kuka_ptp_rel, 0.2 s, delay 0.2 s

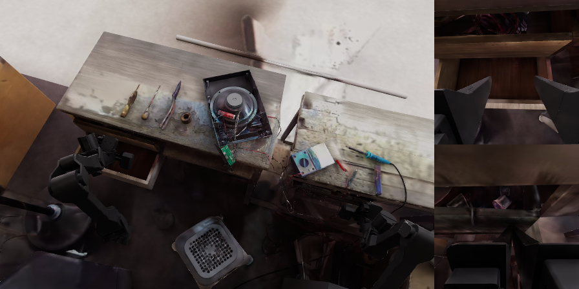R joints -12 143 38 66 -11 -8, 405 -455 -125, 78 2 -62, 2 -100 -1, 0. L joints 40 103 33 10 17 34, 291 575 -37, 56 7 -83, 4 -100 -6, 61. Camera -11 41 1062, 39 12 -91, 31 -95 0

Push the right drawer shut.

R: PTP_REL {A1 0.11, A2 -0.02, A3 0.68, A4 -0.73, A5 0.10, A6 0.08}
L: GRIP(60.9)
